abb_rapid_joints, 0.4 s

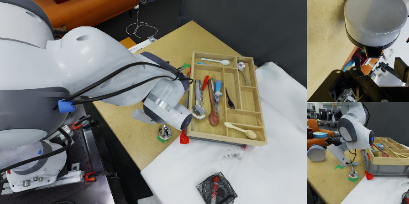R joints -20 35 13 -121 54 106 -95, 450 154 119, -27 88 -39, -57 18 80, 58. Camera 348 -286 791, 20 42 -88, 90 -43 0
MoveAbsJ [-20.0,35.1,12.9,-121.4,53.6,106.2,-94.8], vmax, fine, tool0;
g_MoveTo 58.1;

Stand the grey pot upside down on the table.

MoveAbsJ [-19.4,35.5,13.6,-121.5,54.2,107.4,-94.7], vmax, fine, tool0;
g_MoveTo 57.8;
